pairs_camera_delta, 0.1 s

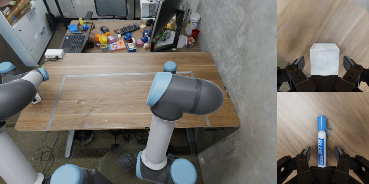R 204 30 1150, 6 63 78, 65 -62 45, 49. L -733 29 1108, -2 57 82, 58 67 -46, 79. Camera 985, 2 -57 -82

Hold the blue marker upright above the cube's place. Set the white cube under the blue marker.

R: position x=-1 y=+3 z=+2 rotation rx=-0.1 ry=+0.0 rz=+0.1 grip=-41 | L: position x=+1 y=+4 z=+5 rotation rx=+0.0 ry=+0.1 rz=+0.0 grip=-41
